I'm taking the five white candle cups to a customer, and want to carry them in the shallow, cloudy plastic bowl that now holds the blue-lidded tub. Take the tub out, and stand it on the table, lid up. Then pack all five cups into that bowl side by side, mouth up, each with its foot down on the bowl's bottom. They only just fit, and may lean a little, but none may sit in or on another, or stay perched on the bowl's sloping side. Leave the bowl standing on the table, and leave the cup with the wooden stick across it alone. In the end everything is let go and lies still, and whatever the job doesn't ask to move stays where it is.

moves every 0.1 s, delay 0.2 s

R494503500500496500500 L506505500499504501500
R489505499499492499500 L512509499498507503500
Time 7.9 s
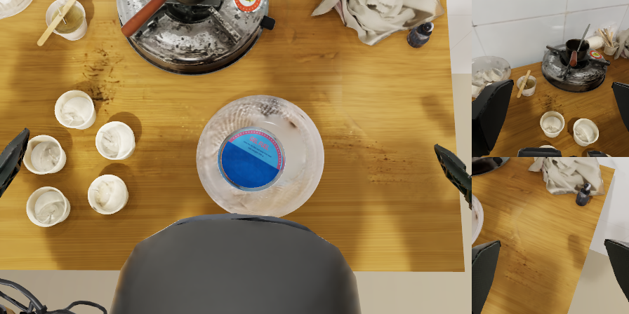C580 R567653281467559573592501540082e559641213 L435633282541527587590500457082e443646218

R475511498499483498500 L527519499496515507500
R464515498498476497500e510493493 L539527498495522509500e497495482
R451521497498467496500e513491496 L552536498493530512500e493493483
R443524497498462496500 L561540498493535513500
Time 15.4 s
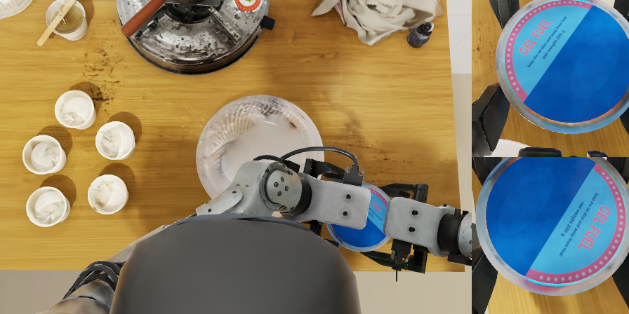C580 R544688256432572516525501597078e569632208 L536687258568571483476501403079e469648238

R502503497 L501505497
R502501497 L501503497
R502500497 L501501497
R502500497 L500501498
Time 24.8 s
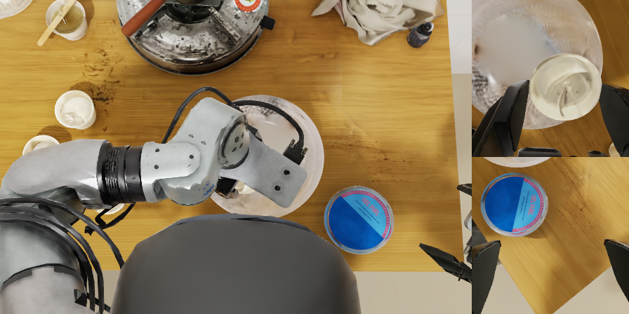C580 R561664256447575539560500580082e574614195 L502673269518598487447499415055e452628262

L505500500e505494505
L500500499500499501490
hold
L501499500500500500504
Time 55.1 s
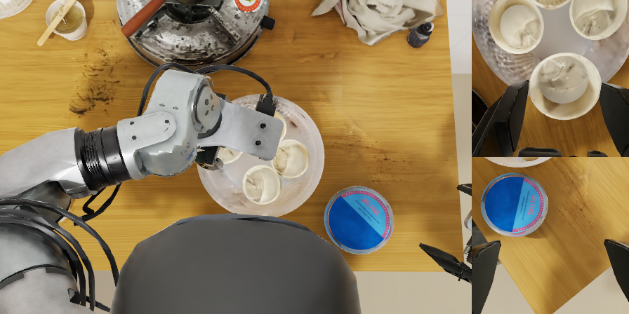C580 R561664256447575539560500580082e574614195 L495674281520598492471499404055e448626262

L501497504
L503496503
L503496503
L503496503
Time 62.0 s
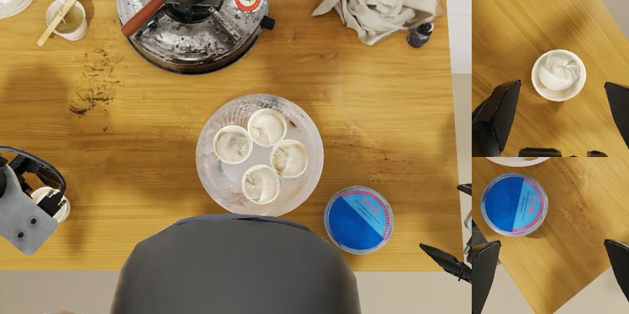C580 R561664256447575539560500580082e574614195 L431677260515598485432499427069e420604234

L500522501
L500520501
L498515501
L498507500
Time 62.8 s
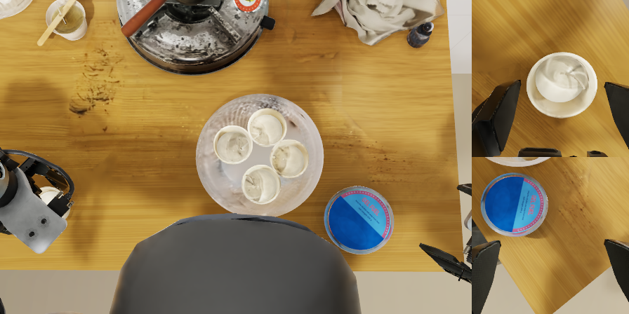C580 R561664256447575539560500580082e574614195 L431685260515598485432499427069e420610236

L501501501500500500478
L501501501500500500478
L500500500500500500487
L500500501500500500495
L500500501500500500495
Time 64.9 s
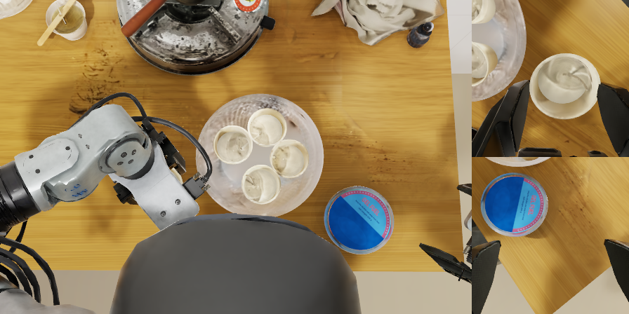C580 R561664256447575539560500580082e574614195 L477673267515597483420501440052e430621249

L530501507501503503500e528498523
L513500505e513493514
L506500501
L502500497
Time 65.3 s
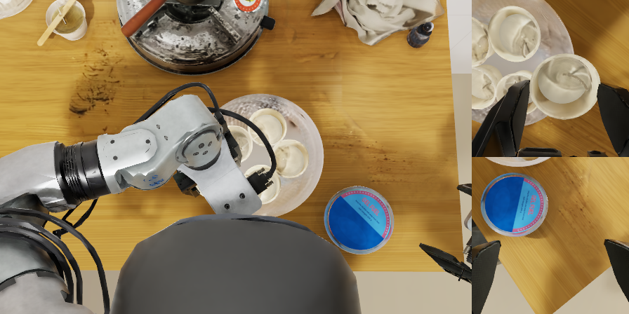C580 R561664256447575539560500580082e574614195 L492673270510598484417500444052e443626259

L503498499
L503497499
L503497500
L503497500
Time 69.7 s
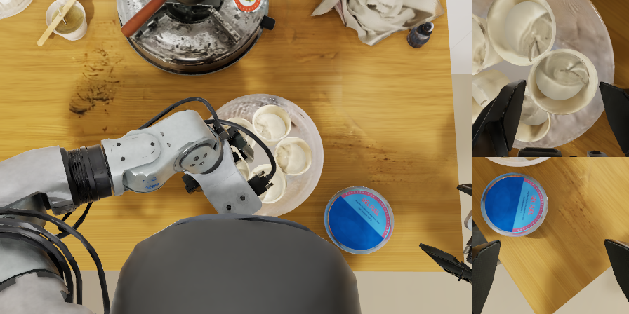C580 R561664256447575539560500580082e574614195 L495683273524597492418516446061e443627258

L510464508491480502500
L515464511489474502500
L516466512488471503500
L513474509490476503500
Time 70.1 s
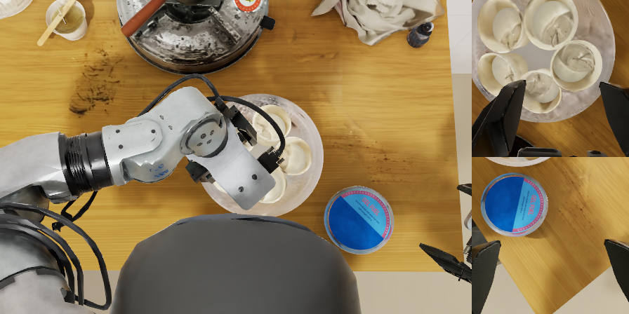C580 R561664256447575539560500580082e574614195 L498671277523597490430510429061e445623262

L508482508492481503500
L502491504495489502500
L501496502497494500500e502492504
Le499493502
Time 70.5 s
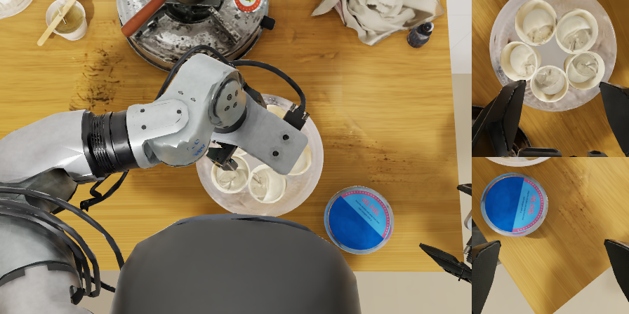C580 R561664256447575539560500580082e574614195 L501664279522597487446501416061e451621266

hold
hold
hold
hold
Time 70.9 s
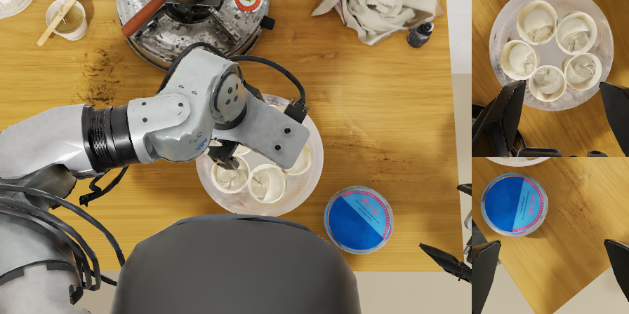C580 R561664256447575539560500580082e574614195 L501664279523596485449499414061e451619266

hold
hold
hold
hold
hold
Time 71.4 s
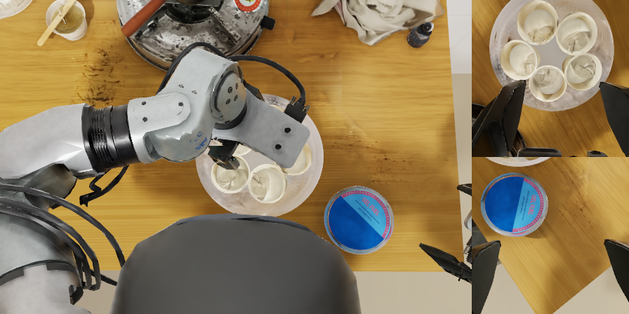C580 R561664256447575539560500580082e574614195 L501664279523596485449499414061e451619266

hold
hold
hold
hold
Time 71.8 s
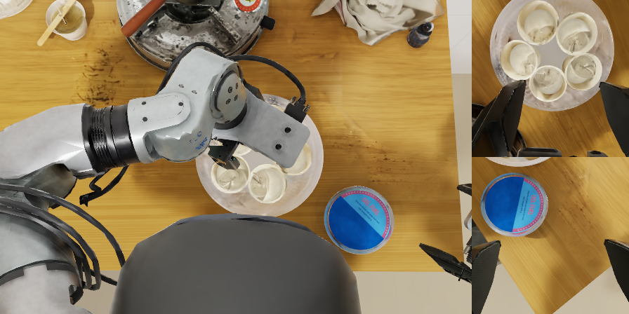C580 R561664256447575539560500580082e574614195 L501664279523596486450499414061e451619267

hold
hold
hold
hold
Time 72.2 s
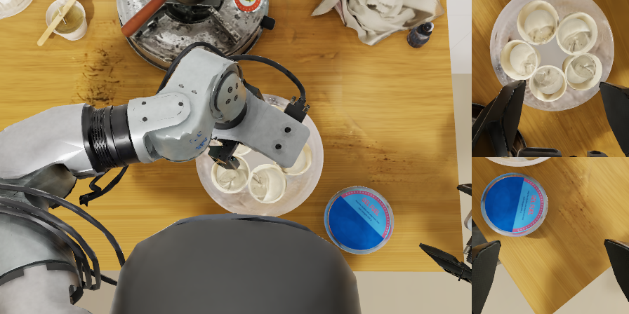C580 R561664256447575539560500580082e574614195 L501664279523596486450499414061e451619267

done
